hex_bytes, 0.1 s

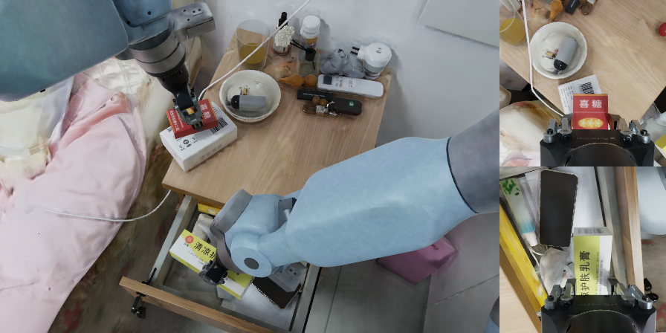R -57 797 207, -29 95 12, -53 -5 -85, 45. L -90 680 452, 17 98 7, 35 1 -94, 53. Camera 791, 1 89 46, 100 -2 0

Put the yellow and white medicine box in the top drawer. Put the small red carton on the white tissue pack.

80E7FA81C80B80A7F8A098097F57FD800800800883
